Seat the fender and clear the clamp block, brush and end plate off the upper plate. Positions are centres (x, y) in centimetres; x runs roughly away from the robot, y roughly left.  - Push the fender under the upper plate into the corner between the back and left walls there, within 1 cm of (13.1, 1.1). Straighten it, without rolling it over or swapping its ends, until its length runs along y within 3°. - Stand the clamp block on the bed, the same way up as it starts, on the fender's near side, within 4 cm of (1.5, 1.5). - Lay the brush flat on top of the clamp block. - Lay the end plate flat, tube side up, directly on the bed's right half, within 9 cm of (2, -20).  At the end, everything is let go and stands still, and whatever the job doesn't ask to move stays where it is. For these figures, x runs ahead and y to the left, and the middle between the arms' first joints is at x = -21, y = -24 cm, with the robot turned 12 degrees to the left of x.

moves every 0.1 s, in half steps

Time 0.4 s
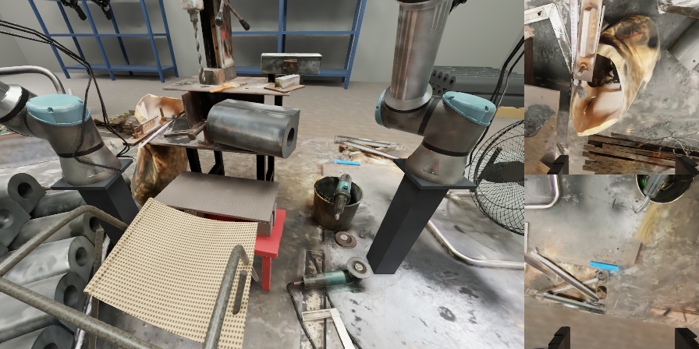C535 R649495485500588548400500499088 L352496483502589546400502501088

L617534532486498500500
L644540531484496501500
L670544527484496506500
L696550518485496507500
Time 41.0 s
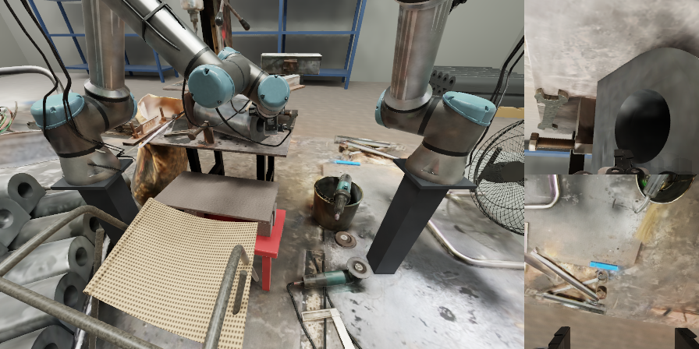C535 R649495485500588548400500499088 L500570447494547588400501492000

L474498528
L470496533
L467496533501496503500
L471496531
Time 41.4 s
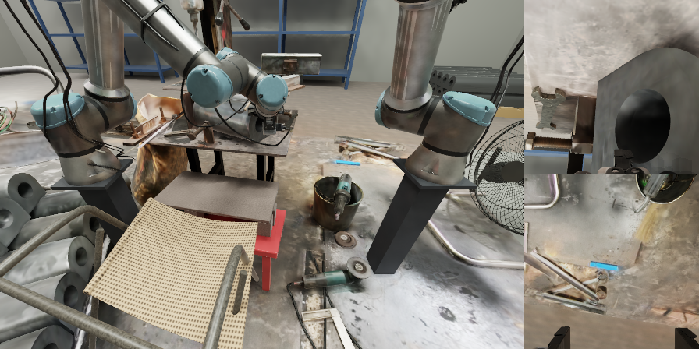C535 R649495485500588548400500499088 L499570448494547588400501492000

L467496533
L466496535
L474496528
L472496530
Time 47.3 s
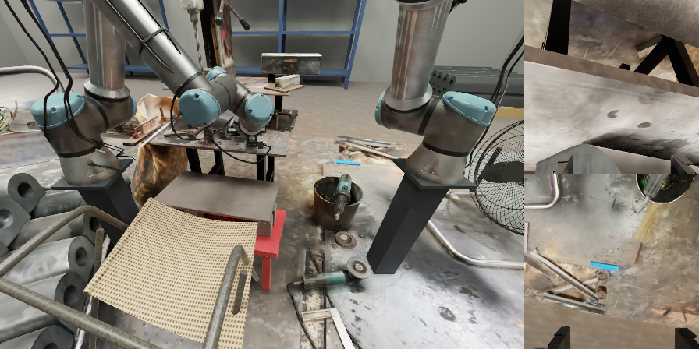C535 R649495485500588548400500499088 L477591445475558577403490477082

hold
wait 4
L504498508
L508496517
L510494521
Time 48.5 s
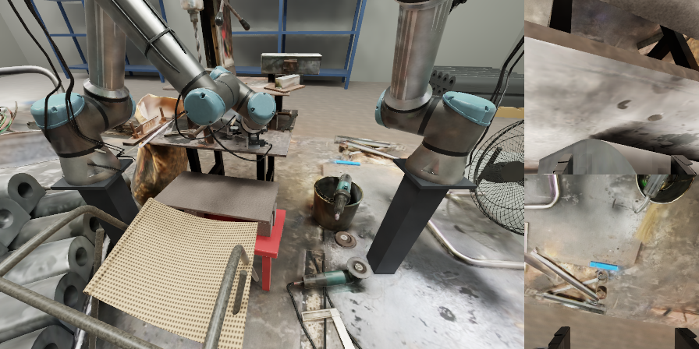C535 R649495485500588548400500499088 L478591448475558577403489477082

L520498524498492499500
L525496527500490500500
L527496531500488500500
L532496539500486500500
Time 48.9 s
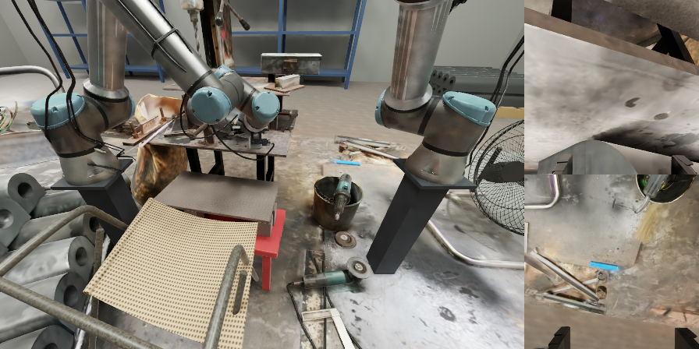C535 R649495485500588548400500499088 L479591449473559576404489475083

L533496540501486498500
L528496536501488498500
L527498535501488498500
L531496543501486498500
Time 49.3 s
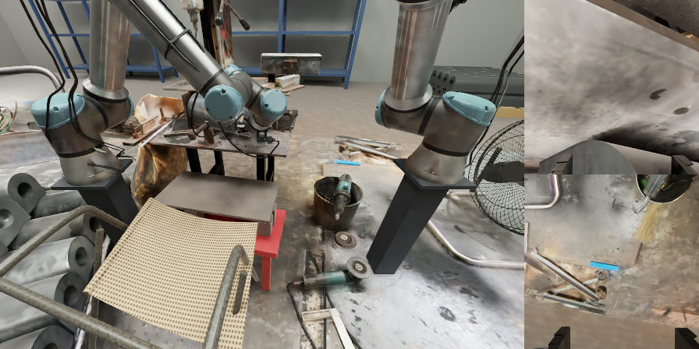C535 R649495485500588548400500499088 L482591452469559575405488470083

L531496543501486498500
L533496547501486498500
L530496545501486498500
L529496546501486498500
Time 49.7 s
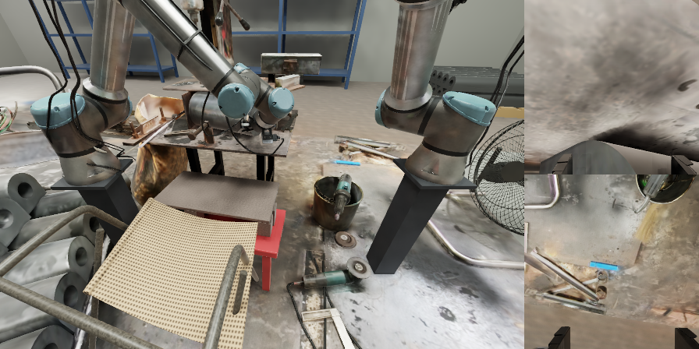C535 R649495485500588548400500499088 L485591456466559573407489466082

L528494544503488499500
L527496545503488499500
L531496553503486499500
L530494555501488498500
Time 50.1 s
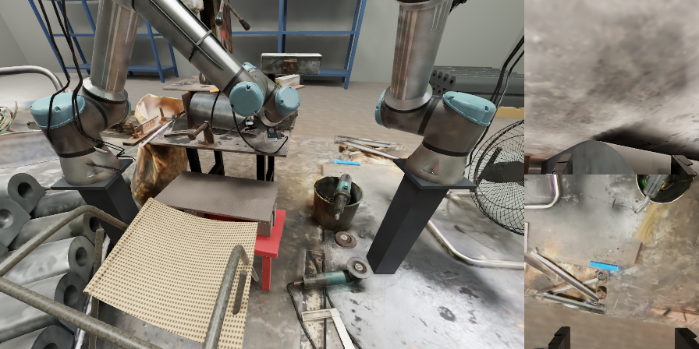C535 R649495485500588548400500499088 L487591459463559572408489462082

L523494545501490498500
L515496535501494498500
L512496532
L516496537501494498500
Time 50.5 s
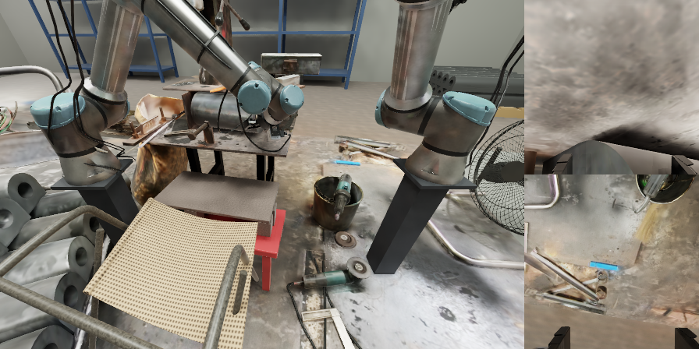C535 R649495485500588548400500499088 L489591462461559571409489459083

L516496537
L512496532502496501500
L508496527
L507496525502496501500
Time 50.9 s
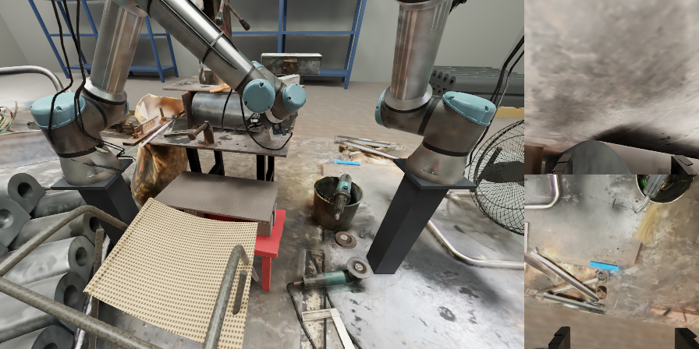C535 R649495485500588548400500499088 L490591465460559570410489458082

L506496526
L503498524
L498498520
L493498517
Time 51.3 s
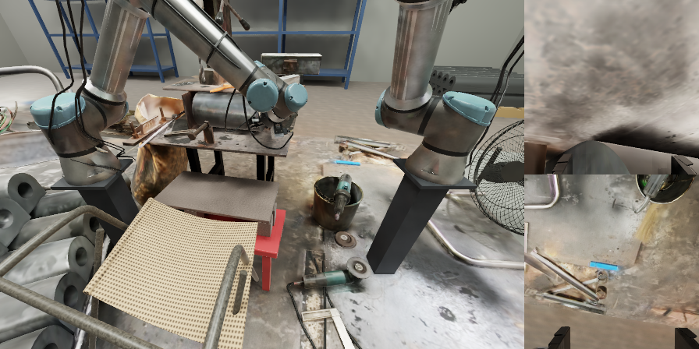C535 R649495485500588548400500499088 L491591466459559570410489457082

L489498512
L489498509
L487498505
L487498505
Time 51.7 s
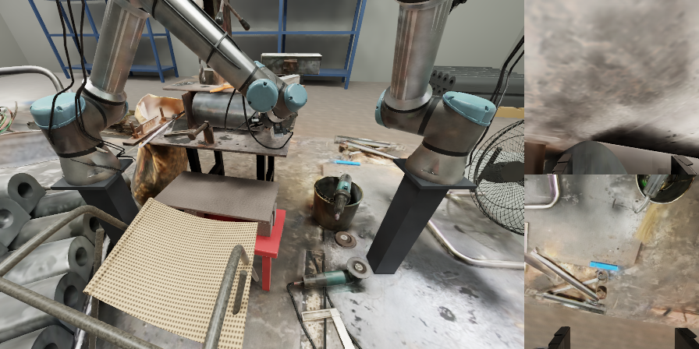C535 R649495485500588548400500499088 L490591467459559570411489457082

L488496504
L491494503
L491492503
L493494503
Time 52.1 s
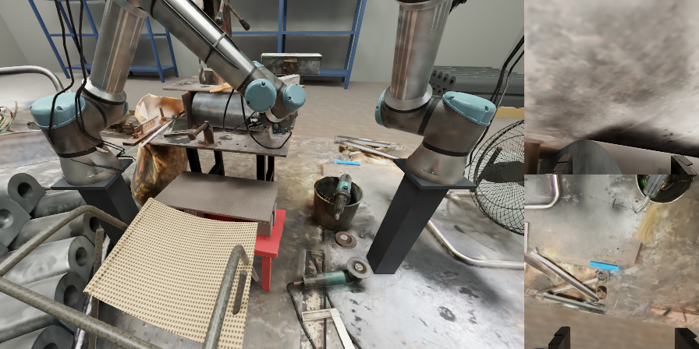C535 R649495485500588548400500499088 L489591467459559570411489456082

L497490498
L501486496
L501488496
L503488495
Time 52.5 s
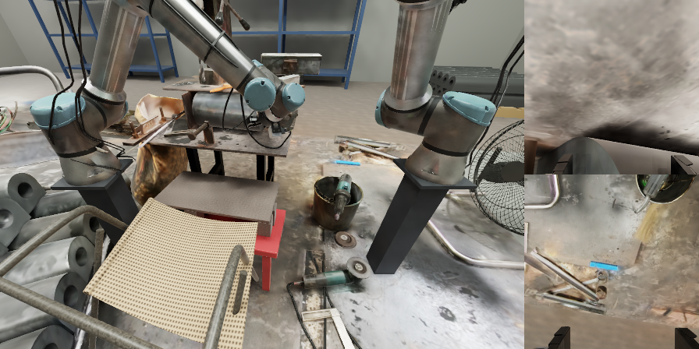C535 R649495485500588548400500499088 L489590467458558570411489456082

L505492496
L504494498
L500500500
hold
hold
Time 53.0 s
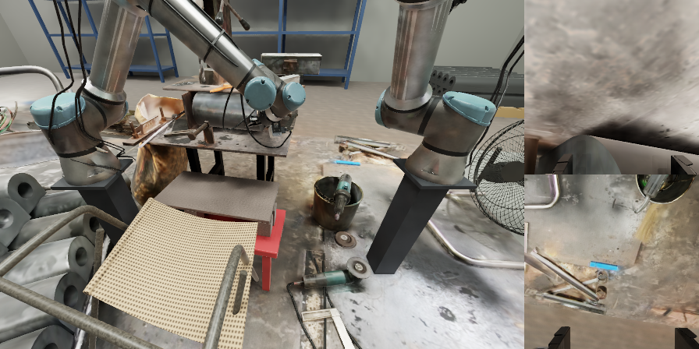C535 R649495485500588548400500499088 L489590467459558570411489456082

hold
hold
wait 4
L505504496500504500500
L509512494500508500500
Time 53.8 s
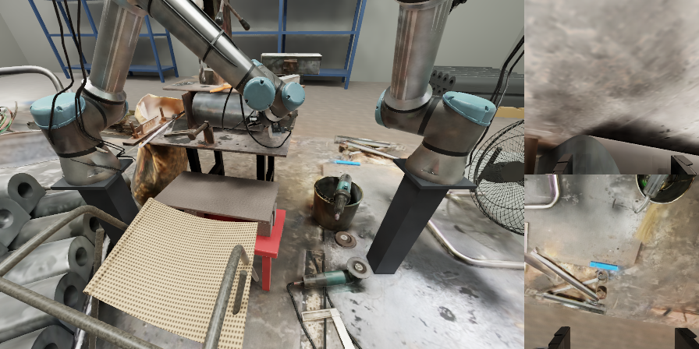C535 R649495485500588548400500499088 L489590467459558570411489457082

L509510497500508500500
L509508501499506502500
L507504507
L505504513501500503500
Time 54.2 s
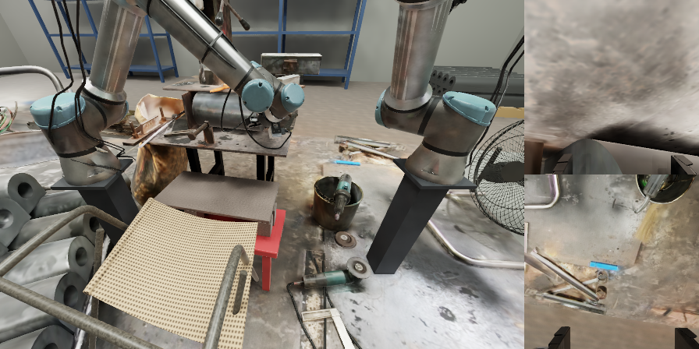C535 R649495485500588548400500499088 L490590467461559571409489459082

L505504518501496503500
L507504522
L500504517500494500500
L490506510
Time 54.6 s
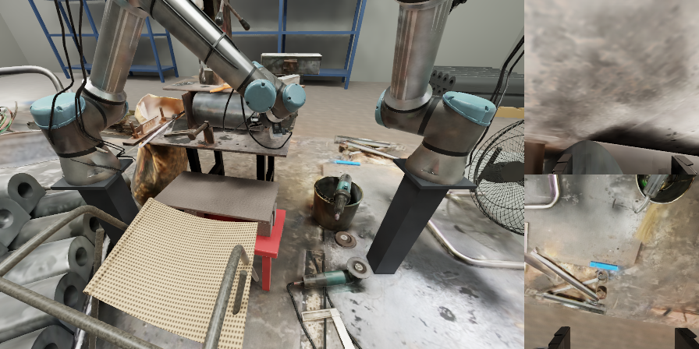C535 R649495485500588548400500499088 L490591467460559570410489458083

L486504510
L482504512
L482502512
L479500512
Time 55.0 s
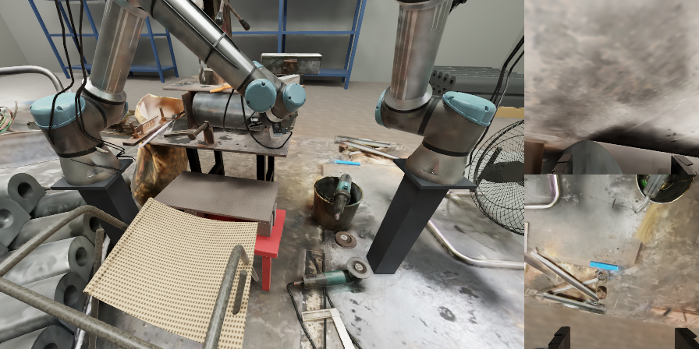C535 R649495485500588548400500499088 L490591467459559570410489457082

L477500513
L475500515
L477500516
L478500514
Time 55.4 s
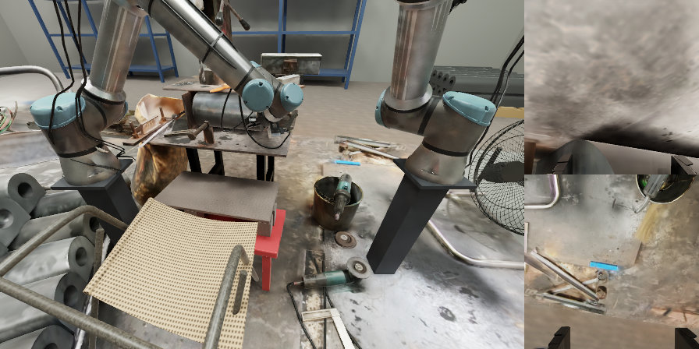C535 R649495485500588548400500499088 L488591468459559570410489457082

L477500516
L474500516
L475500515
L474500516
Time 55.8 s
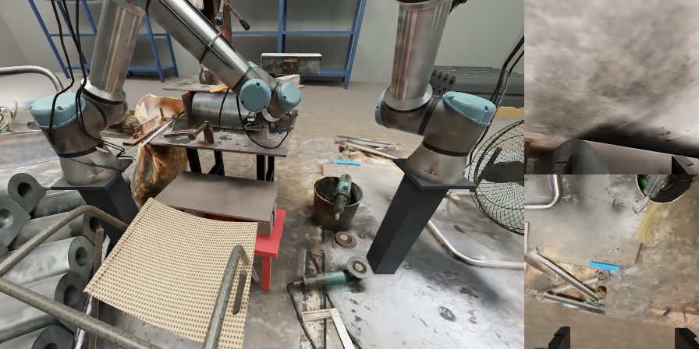C535 R649495485500588548400500499088 L487591469460559570410490457083

L473500515
L475500515
L475500515
L475498515
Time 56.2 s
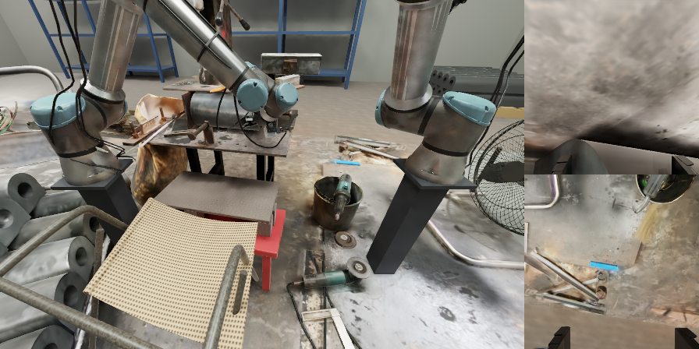C535 R649495485500588548400500499088 L485591469460559570410490457083

L475498512
L475498512
L475498512
L477498513
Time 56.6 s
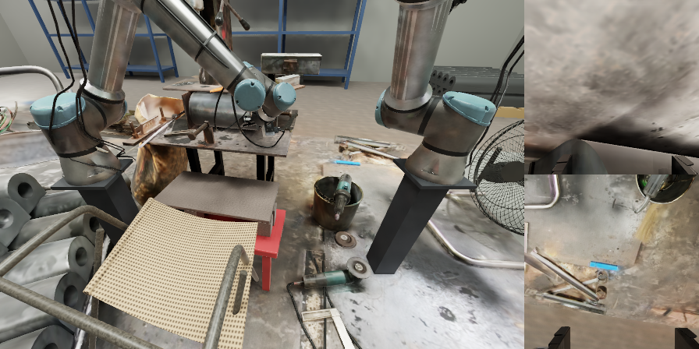C535 R649495485500588548400500499088 L483591470460559570410490457083

L480498511
L482498509
L480498511
L478498511
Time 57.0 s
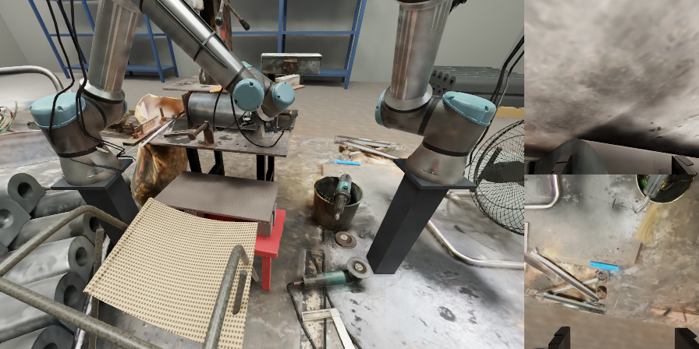C535 R649495485500588548400500499088 L482591470460559570410490457083

L477498513
L478496511
L475496512
L477496513
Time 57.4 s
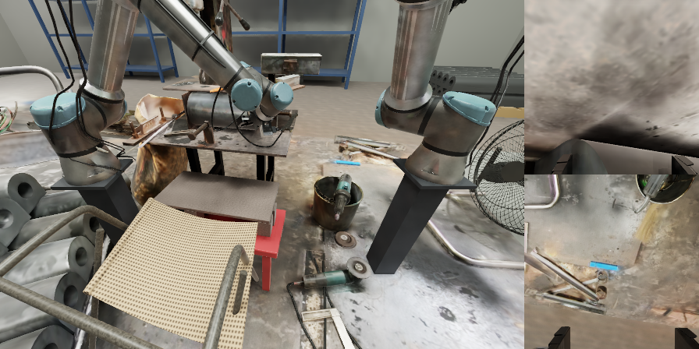C535 R649495485500588548400500499088 L481591470460559570410490457083

L480496511501496503500
L480496511
L480496511
L478496511
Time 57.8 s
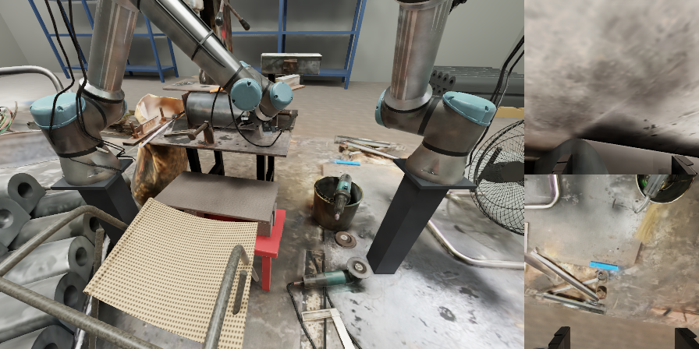C535 R649495485500588548400500499088 L480591471459559570411490457083

L480496511
L487492505
L489488502
L489490502
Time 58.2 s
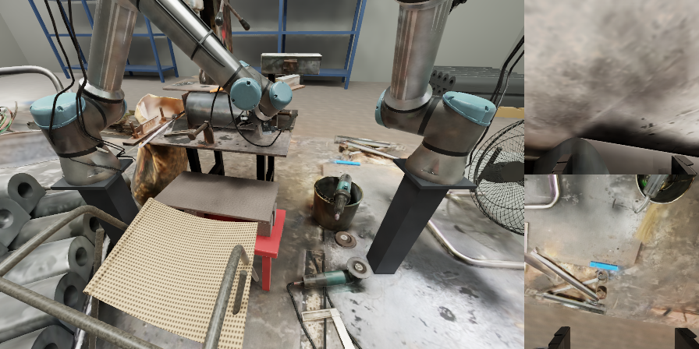C535 R649495485500588548400500499088 L480590471459559569411489456083

L492490502
L495492504
L494494505
L500500500
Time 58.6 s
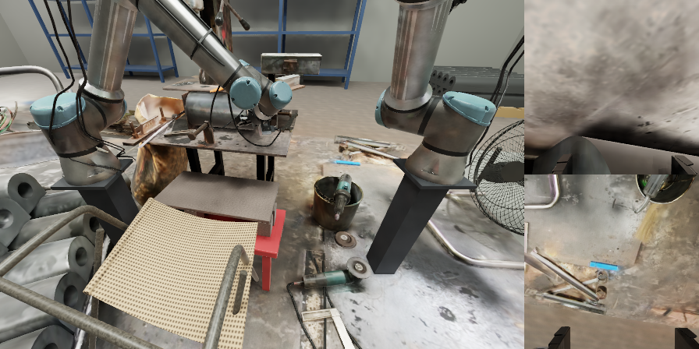C535 R649495485500588548400500499088 L479590470458559569411489456083

hold
hold
L503502499
hold
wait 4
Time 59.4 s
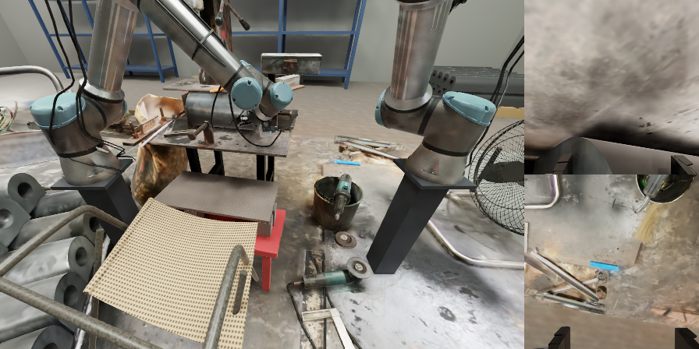C535 R649495485500588548400500499088 L479590470458559569411489456082

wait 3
L506490487
L515478474
L530454460497506498500
L545430448494510498500
L561400450487520498500
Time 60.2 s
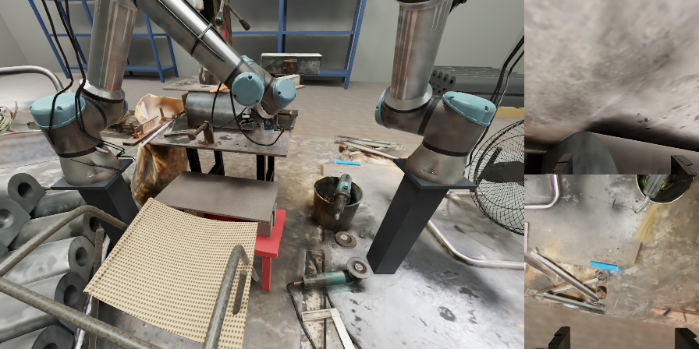C535 R649495485500588548400500499088 L483586466459559570410488457082

L573378453480530498500
L583360460474538499500
L588348468471544500500
L586352481470550498500
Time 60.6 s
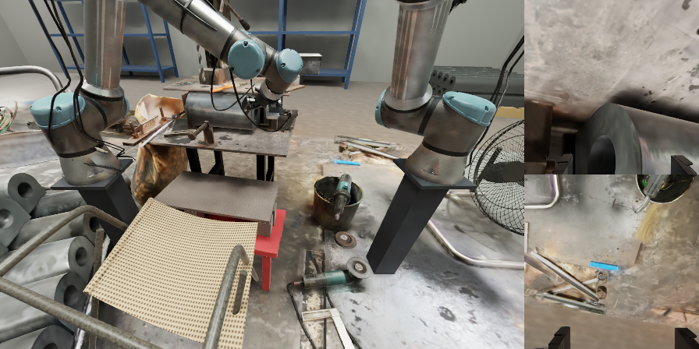C535 R649495485500588548400500499088 L492571461469566568405485472082

L582356493467552499500
L574370509467554499500
L568380525467554499500
L560392539467554499500
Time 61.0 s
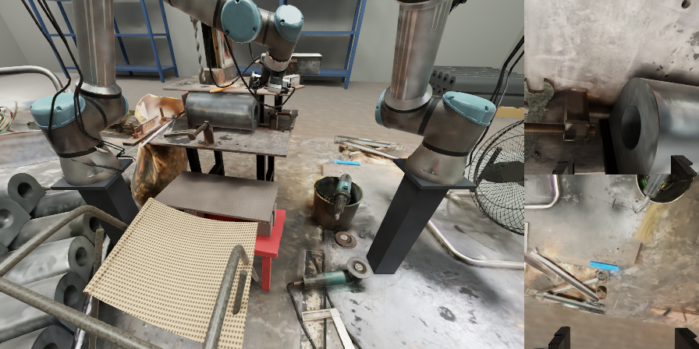C535 R649495485500588548400500499088 L501555462484575564402483495082

L555400547467554499500
L551408557468554497500
L547414562468554497500
L546420568468554497500
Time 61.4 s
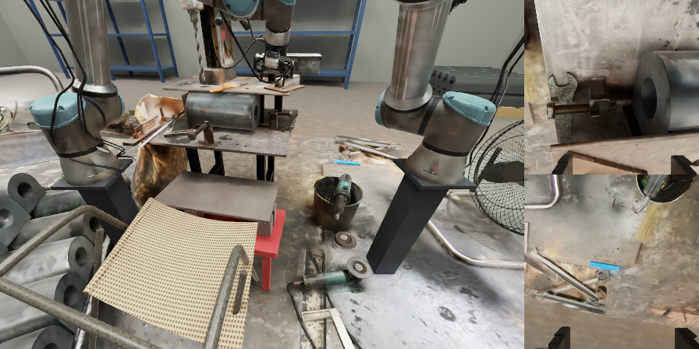C535 R649495485500588548400500499088 L508545468497584555403484520082

L543424571468552497500
L540428576467552499505
L539430578467554499505
L538434579467554499505
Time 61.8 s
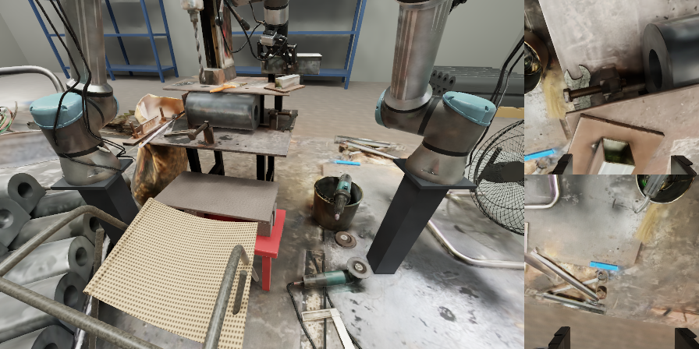C535 R649495485500588548400500499088 L513536476508591542410488542084

L537436581467554499505
L537436581465554498500
L535436580465554498500
L526452561475540497500
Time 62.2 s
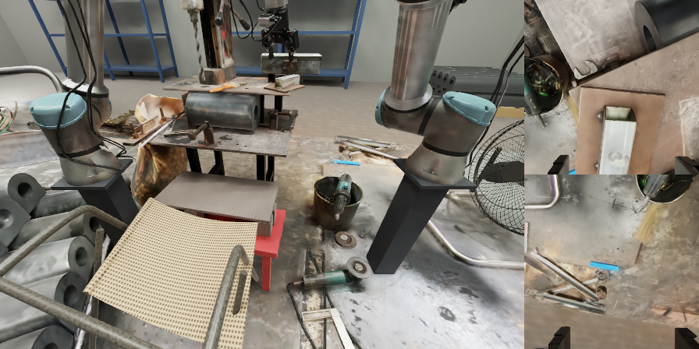C535 R649495485500588548400500499088 L517529486515595526422496562087

L517466543482528498500
L509480526491516499500
L503490514496508499500
L502496508
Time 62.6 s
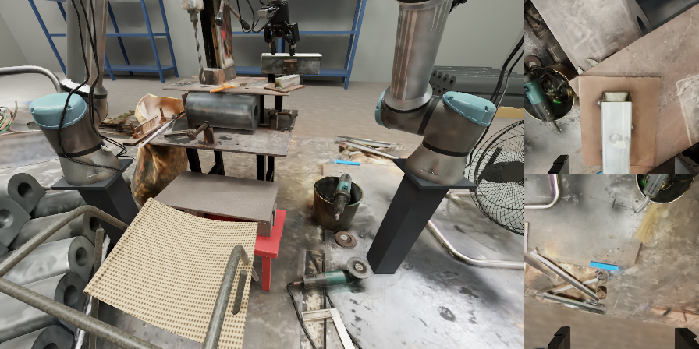C535 R649495485500588548400500499088 L519526490518597519428500569087

L499498504
hold
hold
hold
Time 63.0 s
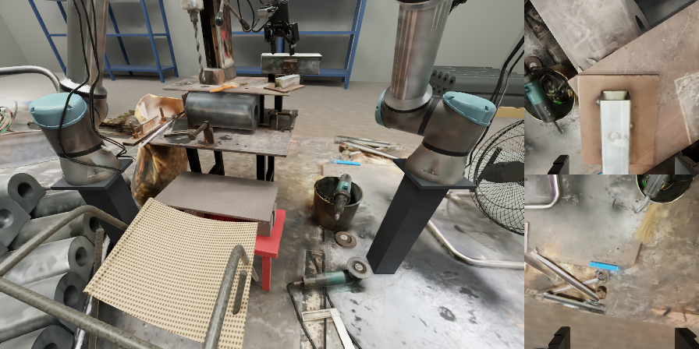C535 R649495485500588548400500499088 L519525490518597518428500569087

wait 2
L511534505
L528606519
L542678531502498501500
L541698533
L530660528
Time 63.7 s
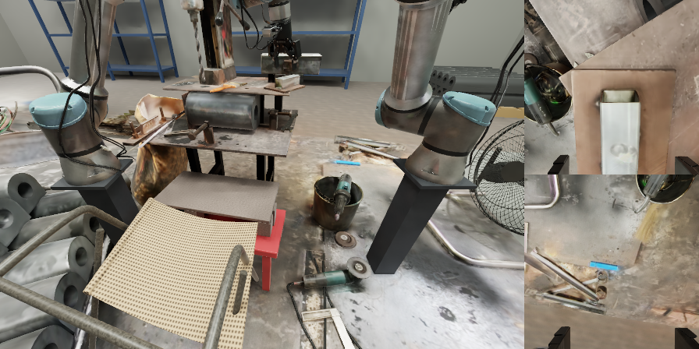C535 R649495485500588548400500499088 L523541493518597519428500569087

L518608517
L508562510
L504532505
L501516503
